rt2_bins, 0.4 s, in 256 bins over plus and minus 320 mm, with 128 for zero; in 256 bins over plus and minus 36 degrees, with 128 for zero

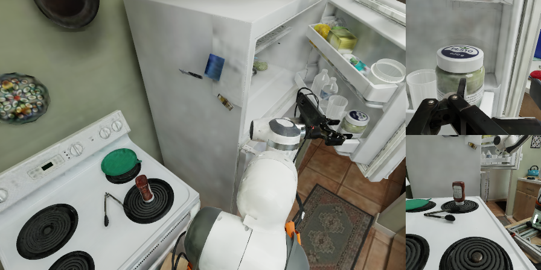R 612 -234 418, 47 -88 -8, -88 -48 4, 77. Camera -123 -14 965, 65 30 -70, 40 -91 -2

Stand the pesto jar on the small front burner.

0 136 132 128 119 123 122 0
